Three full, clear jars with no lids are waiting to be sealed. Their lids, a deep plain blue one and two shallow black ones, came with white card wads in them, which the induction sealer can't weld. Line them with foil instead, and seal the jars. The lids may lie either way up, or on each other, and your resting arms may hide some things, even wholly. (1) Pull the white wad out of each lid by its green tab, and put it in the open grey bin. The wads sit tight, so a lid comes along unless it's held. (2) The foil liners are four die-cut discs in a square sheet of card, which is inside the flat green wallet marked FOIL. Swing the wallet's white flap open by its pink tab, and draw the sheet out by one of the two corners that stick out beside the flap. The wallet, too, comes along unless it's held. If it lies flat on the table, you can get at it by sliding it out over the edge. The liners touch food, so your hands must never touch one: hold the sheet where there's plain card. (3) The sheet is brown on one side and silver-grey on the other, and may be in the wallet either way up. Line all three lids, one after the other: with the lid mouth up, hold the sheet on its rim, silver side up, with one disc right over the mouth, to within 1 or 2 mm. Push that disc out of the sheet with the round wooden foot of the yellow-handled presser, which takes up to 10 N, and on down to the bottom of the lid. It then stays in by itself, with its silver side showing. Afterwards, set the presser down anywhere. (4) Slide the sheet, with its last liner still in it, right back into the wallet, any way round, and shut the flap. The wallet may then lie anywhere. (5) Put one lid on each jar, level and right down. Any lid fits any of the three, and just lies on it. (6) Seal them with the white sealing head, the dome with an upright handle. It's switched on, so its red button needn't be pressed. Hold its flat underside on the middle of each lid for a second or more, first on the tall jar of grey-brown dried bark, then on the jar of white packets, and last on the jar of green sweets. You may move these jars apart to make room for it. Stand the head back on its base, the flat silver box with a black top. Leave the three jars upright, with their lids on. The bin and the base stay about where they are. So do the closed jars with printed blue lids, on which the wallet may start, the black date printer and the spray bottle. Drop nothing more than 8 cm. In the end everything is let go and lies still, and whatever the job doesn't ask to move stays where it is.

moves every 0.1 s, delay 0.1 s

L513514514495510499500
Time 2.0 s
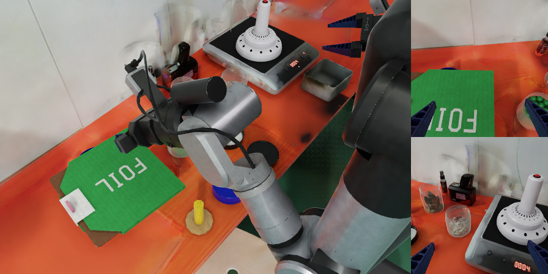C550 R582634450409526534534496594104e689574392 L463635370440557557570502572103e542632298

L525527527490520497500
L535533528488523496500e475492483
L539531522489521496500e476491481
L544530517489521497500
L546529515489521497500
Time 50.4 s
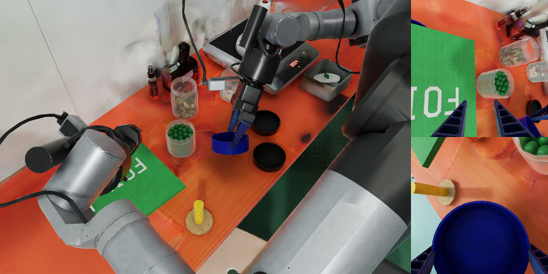C550 R516670381461577449490552585095e601613437 L456648363495567574561443555033e505596268

R506525467529473510490 L457507463484500517500e494488500
R507527468529473510490 L457507464484500518500e496492500
R507526467529473509490 L458507464484500517500
R506526480517484505490 L458506464484501517500
R503525493505495501490 L457506464484500517500
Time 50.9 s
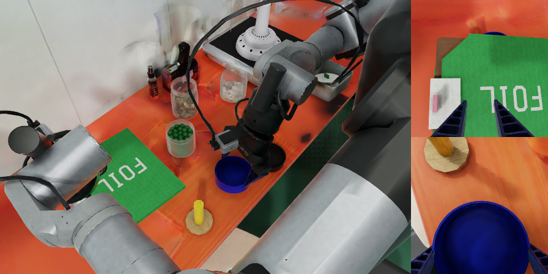C550 R518683365464590475446502584095e587614427 L434652344472581552574484566033e502590267

R502521505 L475504479491500510500
R502514500 L493501494498500503500
R501507499500500500514
R501503499500500500510
R502502500500500499508
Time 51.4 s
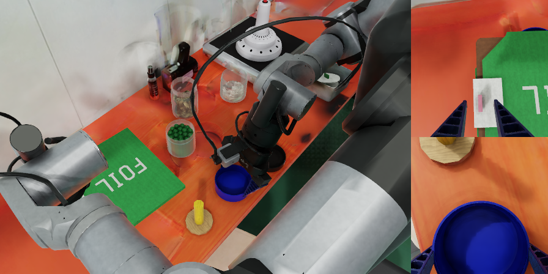C550 R518690365464590477444499583098e587615424 L425654337462582543575500566033e502588267

hold
hold
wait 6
L501514500
L501529499500498500500
L504534498
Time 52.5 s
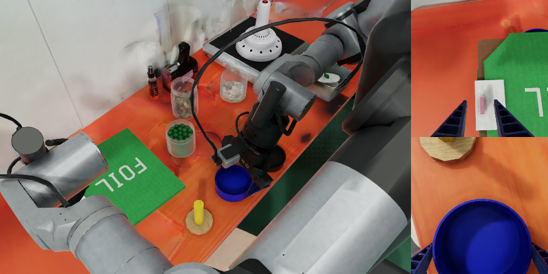C550 R519690365465591477444500583103e587615424 L425658337461581543574500567033e502589268

L503527499
L500517500
L501514500
L500507501500500500468
L501503501500501500468
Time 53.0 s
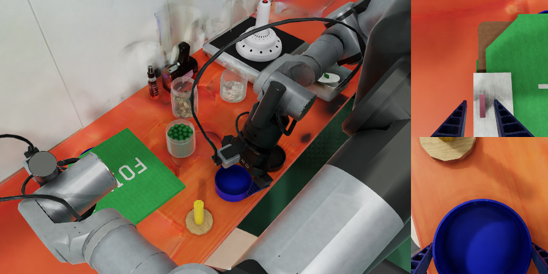C550 R519690365465591477444500583103e587615424 L425666336461582542573500568026e503594269

L500500501500501500481
hold
hold
hold
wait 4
L502497501492500509496
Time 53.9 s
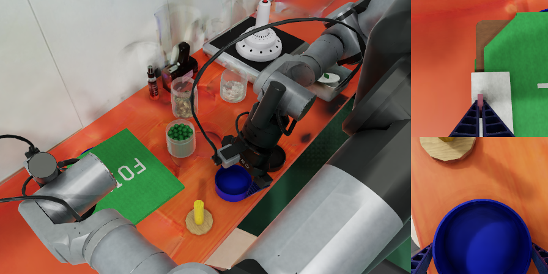C550 R519690365465591477444500583103e587615424 L425667336461582543574500567005e503595270

L503493502484500517496
L508492506481502520496
L508492507481501520496
L509493509481501520496
L510493509481501520496
